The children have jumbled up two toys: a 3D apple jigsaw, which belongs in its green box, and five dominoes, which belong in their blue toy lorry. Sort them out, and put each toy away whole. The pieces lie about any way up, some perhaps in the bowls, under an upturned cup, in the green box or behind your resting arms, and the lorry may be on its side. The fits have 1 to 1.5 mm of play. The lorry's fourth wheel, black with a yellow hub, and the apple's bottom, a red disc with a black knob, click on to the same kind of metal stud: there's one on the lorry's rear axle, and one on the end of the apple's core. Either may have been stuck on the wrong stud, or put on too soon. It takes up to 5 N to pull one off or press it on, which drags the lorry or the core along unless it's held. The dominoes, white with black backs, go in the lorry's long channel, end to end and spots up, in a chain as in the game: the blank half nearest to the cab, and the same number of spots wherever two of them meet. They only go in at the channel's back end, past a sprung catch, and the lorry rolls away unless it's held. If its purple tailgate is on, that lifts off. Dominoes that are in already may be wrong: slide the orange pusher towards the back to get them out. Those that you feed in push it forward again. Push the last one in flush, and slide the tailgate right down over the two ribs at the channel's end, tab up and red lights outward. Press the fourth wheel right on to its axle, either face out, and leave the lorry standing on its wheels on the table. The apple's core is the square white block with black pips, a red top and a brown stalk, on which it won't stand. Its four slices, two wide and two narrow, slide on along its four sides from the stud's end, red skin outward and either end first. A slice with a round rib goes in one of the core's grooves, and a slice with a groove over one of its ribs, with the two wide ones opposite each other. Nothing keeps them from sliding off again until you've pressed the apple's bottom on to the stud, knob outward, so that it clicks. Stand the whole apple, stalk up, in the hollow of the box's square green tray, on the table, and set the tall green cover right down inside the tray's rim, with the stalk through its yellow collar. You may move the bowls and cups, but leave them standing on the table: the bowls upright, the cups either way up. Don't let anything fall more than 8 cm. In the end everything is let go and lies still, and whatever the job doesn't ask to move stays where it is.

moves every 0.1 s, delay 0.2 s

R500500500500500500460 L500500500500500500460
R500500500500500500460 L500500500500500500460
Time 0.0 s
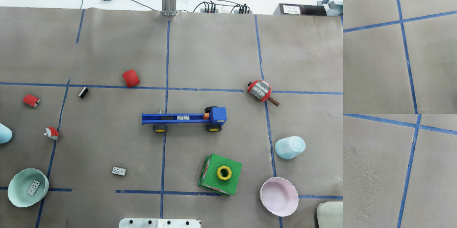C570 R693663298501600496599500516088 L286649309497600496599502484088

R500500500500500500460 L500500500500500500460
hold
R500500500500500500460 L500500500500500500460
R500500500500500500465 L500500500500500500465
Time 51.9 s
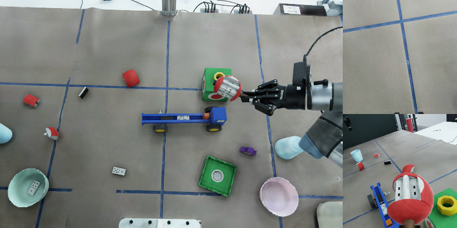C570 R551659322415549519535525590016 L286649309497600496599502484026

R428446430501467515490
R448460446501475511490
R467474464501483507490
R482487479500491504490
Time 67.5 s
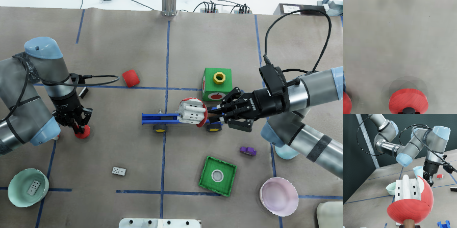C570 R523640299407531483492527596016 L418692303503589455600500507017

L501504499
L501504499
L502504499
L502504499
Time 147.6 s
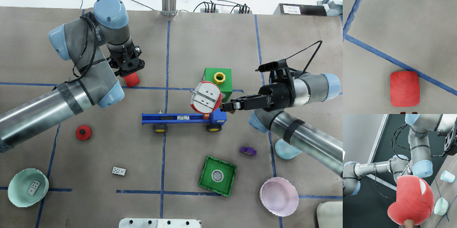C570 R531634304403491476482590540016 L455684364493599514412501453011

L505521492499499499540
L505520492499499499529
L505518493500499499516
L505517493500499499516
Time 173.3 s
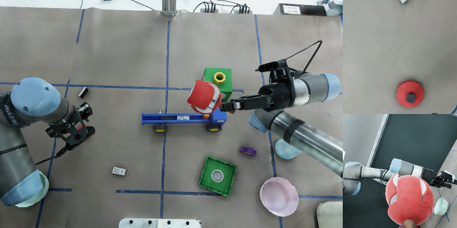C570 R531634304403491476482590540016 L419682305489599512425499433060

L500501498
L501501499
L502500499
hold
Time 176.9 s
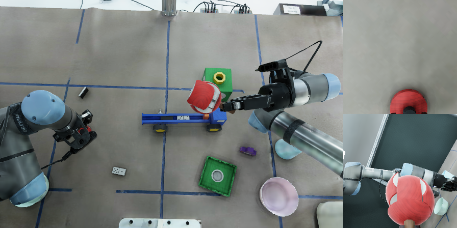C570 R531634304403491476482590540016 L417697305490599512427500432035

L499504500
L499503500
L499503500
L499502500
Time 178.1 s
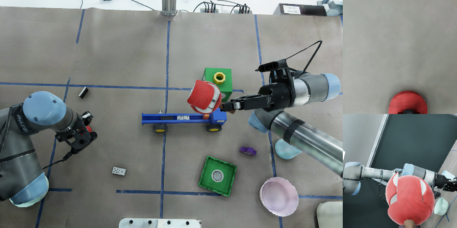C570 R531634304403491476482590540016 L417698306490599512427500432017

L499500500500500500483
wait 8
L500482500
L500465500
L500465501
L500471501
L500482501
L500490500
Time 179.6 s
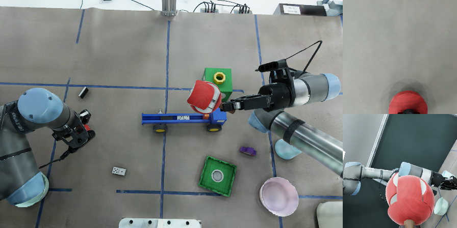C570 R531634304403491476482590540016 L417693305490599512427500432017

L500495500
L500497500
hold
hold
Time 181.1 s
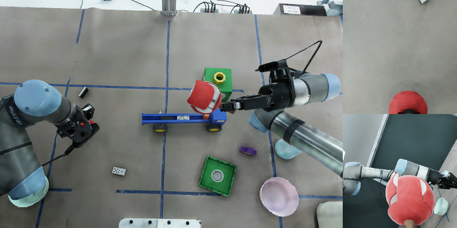C570 R531634304403491476482590540016 L425689308499599511432507427017

L605467531495481464490
L609457530492482461490
L610446527489483460490
L607437524486485460490
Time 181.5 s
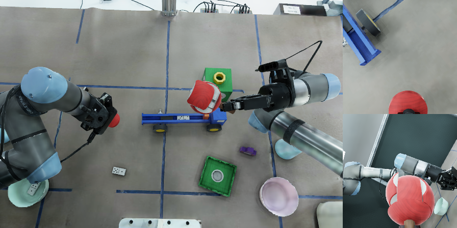C570 R531634304403491476482590540016 L447684314523597511447522418017

L601429519484488460490
L593423514482491462490
L583419508480494464490
L572417502479498467490
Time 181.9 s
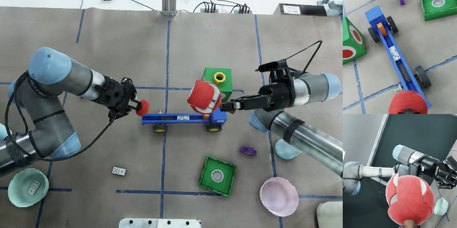C570 R531634304403491476482590540016 L474670320553585506467526409017

L560418497479501470490
L548422493480504474490
L537427490481506478490
L527434488482507482490
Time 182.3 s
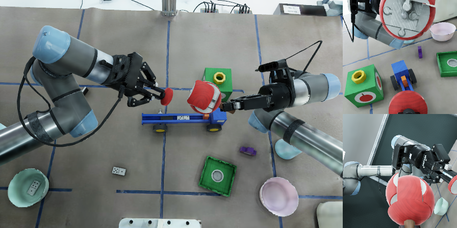C570 R531634304403491476482590540016 L492650321574567495477518404017

L519442487484508485490
L512451487487508488490
L507460489489508491490
L504470491492507494490
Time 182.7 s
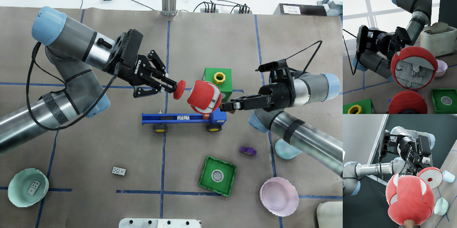C570 R531634304403491476482590540016 L500634318584552481474507404017

L502479494494505496490
L501487496496504498490
L501492498498502499490
L501496499
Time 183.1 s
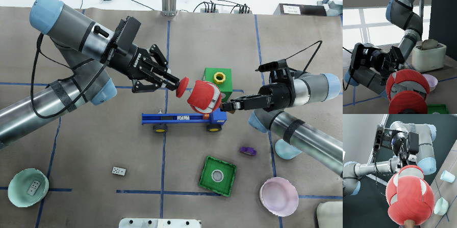C570 R531634304403491476482590540016 L501626315585545472469501405017

L501497500
hold
hold
hold
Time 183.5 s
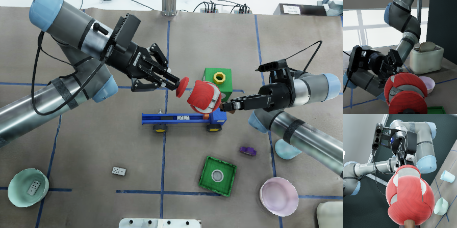C570 R531634304403491476482590540016 L501625315585544471467500405017

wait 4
L500502499500499499490
L501503498500498499490
L501504498
L501505497
L502505496499498500490
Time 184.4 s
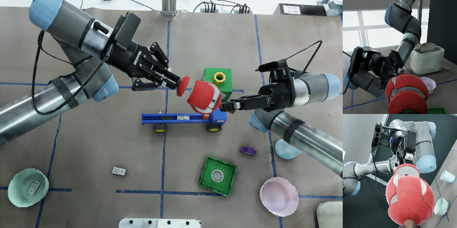C570 R531634304403491476482590540016 L501624315585544471468500405017

L503504497
L503504497
L503504497
L503503497
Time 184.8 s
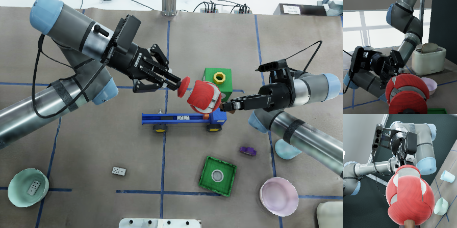C570 R531634304403491476482590540016 L502625315586543473470500405017

L503503497
L503503497
L504503497
L504503497
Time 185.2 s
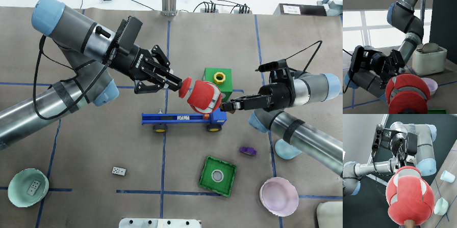C570 R531634304403491476482590540016 L503626315586543473470500405017

L504502497
L505502497
L505502497
L504502498
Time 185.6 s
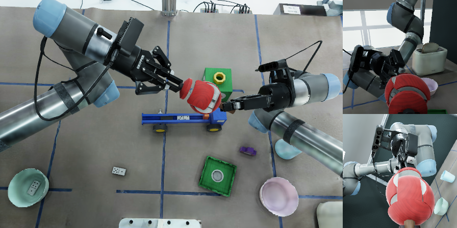C570 R531634304403491476482590540016 L503626314586543473470500405017

L503502498
L502502498
L502501498
L501501498
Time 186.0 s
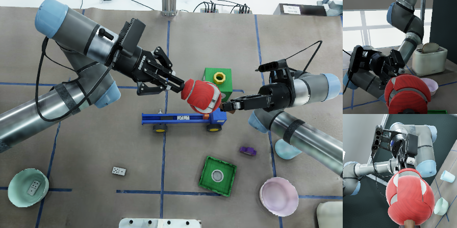C570 R531634304403491476482590540016 L504626314586543473470500405017

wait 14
L500500501
L500500501500500499490
hold
hold
L502500501
L503499501
L503500500
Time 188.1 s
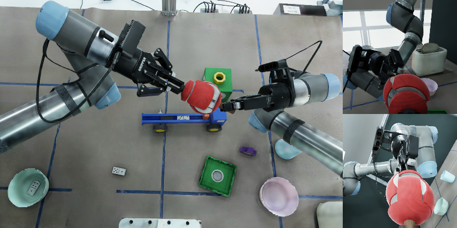C570 R531634304403491476482590540016 L504627313586543473470500405017

L503500500
L502500499
L502501498
L502501498
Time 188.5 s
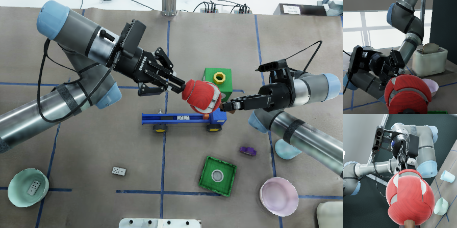C570 R531634304403491476482590540016 L505627314586542473470500405017

L503501498
L503501498
L504501498
L504501498
L504501498
L504501499
L504502499
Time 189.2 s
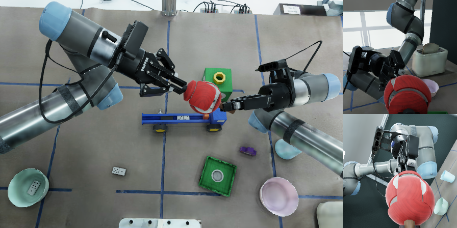C570 R531634304403491476482590540016 L506627313586542473470500405017

L503502499
L503502499
L503502499
L503502499
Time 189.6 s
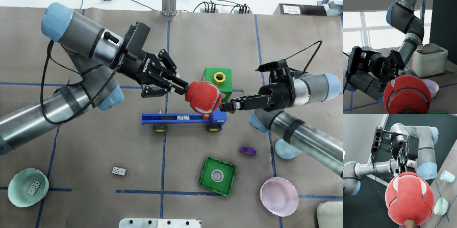C570 R531634304403491476482590540016 L507627313586542473470500405017

L504501499
L503501499
L503501500
L502501500
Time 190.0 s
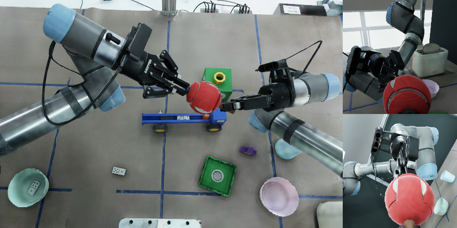C570 R531634304403491476482590540016 L508628313586542473470500405017

L502501500
L502501500
L503501499
L503501499
L503501499
L500500500
hold
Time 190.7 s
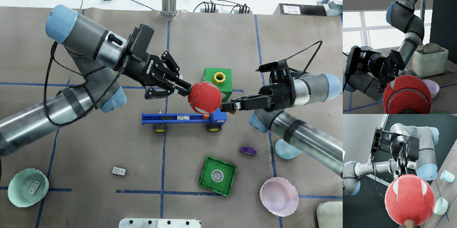C570 R531634304403491475482590540016 L508628312586542473470500405017

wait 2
L500500500500500500514
L500500500500500500512
L500500500500500500512
L500500500500500500512
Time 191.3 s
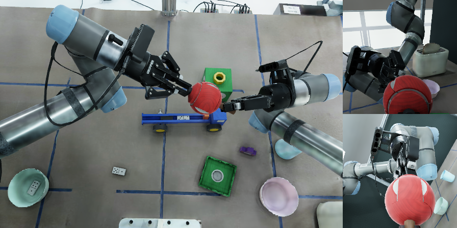C570 R531634304403491475482590540016 L509628312586542473470500405017

L500500500500500500507
hold
hold
hold
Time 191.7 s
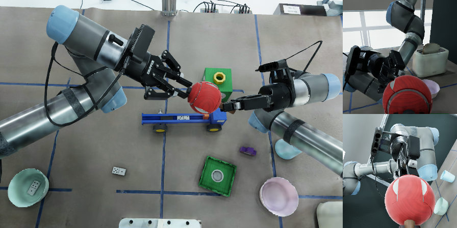C570 R531634304403491476482590540016 L509628312586542473470500405029

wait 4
L496498501
L493497502
L490495503
L488495503
L488495503
L489495503
L490496502
L491496502
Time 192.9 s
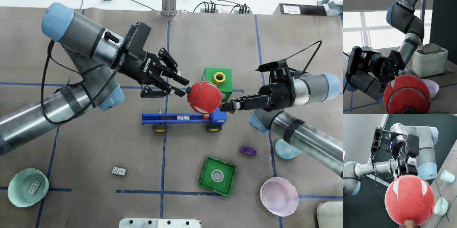C570 R531634304403491476482590540016 L507627313586542473470500405029

L491496502
L492497502
L493497502
L493497501
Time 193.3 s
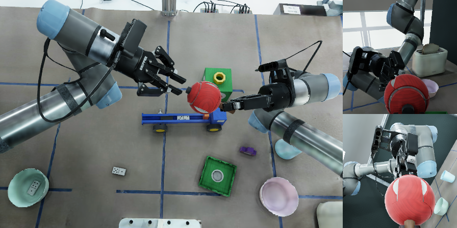C570 R531634304403491476482590540016 L505626314586542473470500405029

L494498501
L494498501
L495498501
L495498501
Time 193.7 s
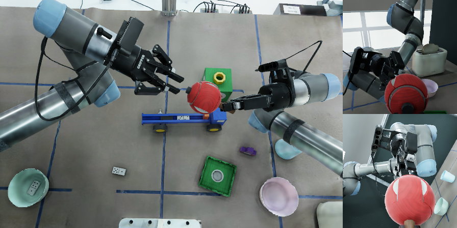C570 R531634304403491476482590540016 L503625314586542473470500405029

L495498501
L495498501
L495498501
L495498501
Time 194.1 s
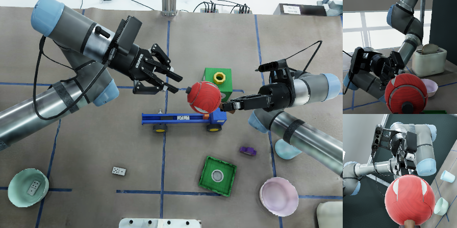C570 R531634304403491476482590540016 L502625314586542473470500405029

L495498501
L495498501
L495499501
L496499501
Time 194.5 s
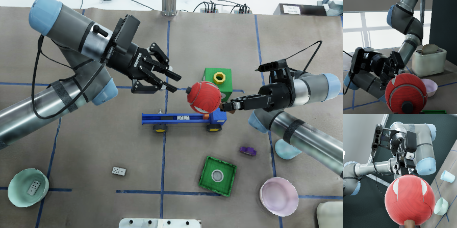C570 R531634304403491476482590540016 L502624315586542473470500405029

L497499500
L497500500
L498500500
hold
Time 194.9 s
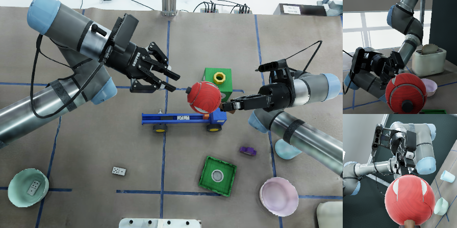C570 R531634304403491476482590540016 L501624315586542473470500405029

hold
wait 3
R500482500
R500465500
R500466500
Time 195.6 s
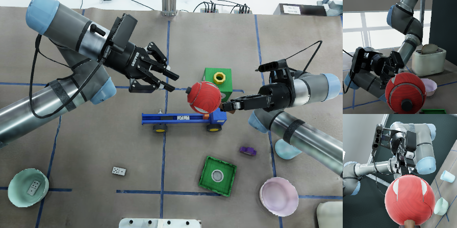C570 R531634304403491476482590540016 L500624315586542473470500405029

R501472501
R501483500
R501491501
R500496501
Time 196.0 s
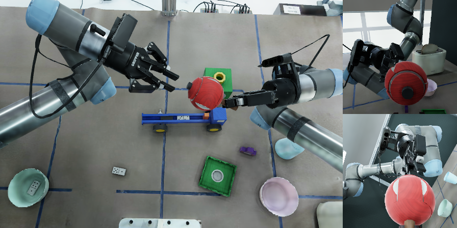C570 R531627304403491475481590540016 L500624315586542473470500405029

R500498501
hold
hold
hold
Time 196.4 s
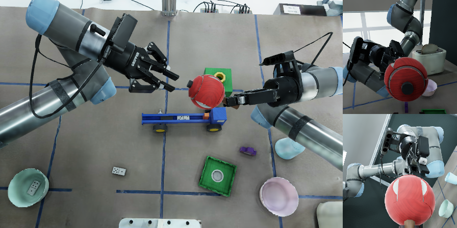C570 R531625304403491475482590540016 L500624315586542473470500405029

hold
R500501500500501499490
R498502500498501498490
R495504499495502495490
R491506498492503493490
R486510497488504490490
R483513496484504487490
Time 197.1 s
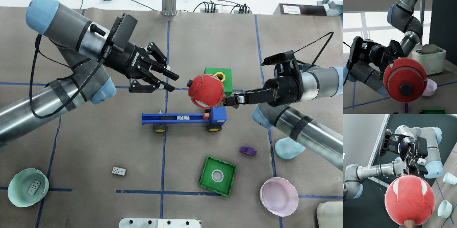C570 R530626304403493477484591539016 L500624315586542473470500405029

R480517495481506484490
R479520494478507481490
R479524492475508479490
R479527490472509477490
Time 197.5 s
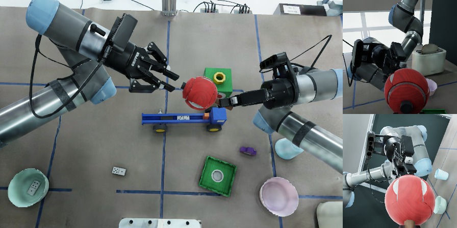C570 R527628304402500481494596528016 L500624315586542473470500405029

R480530487470510475490
R483533485468511474490
R486535482467512472490
R490537478466513471490
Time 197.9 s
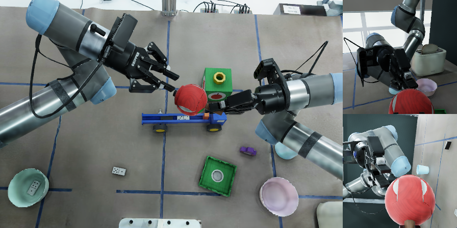C570 R522634302402514487514599505016 L500624315586542473470500405029

R494539475465514470490
R499539471465515469490
R504539468465516469490
R509538464466517469490
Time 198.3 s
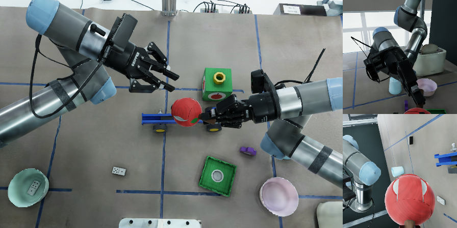C570 R519643298406534491535590475016 L500624315586542473470500405029

R514536462467517469490
R519533459468517470490
R523530458470517470490
R526527457472516471490
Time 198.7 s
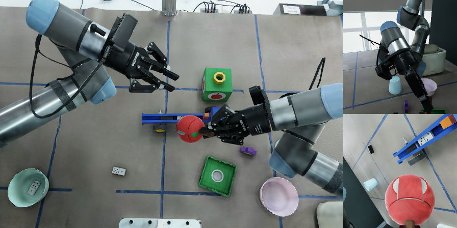C570 R520652290416554490550568446016 L500624315586542473470500405029

R528524457474516472490
R529520458476515474490
R529517460478514476490
R529513463480513478490
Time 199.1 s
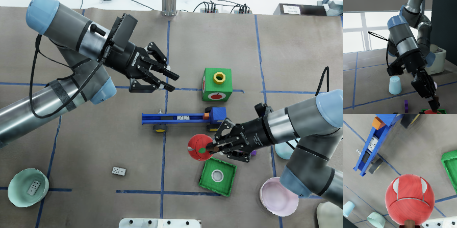C570 R526659280429569486553539425016 L500624315586542473470500405029

R527510466483511481490
R523508471486510484490
R519505476489508487490
R513504482492506491490
